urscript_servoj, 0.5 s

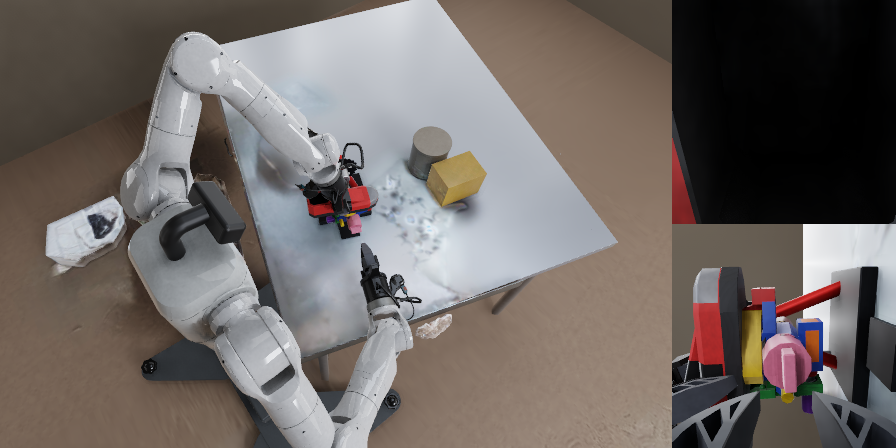R joints -90 -44 59 -95 114 38 23, 379 -45 105, 39 92 0, 0 0 -100, 29. L joints -50 -73 60 -115 18 -22 -24, 411 88 159, 27 -8 -96, 40 91 4, 64. Camera -6 -449 1199, 30 41 -86, 81 -59 0
servoj([-1.5767, -0.7692, 1.0316, -1.6538, 1.9958, 0.6564, 0.4077]) # right
rq_move(173) # right
servoj([-0.8685, -1.2703, 1.0474, -2.0109, 0.3225, -0.3887, -0.4122]) # left
rq_move(73) # left

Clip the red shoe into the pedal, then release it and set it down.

servoj([-1.5925, -0.7503, 1.0398, -1.6619, 1.9965, 0.6578, 0.4248]) # right
rq_move(170) # right
rq_move(188) # left
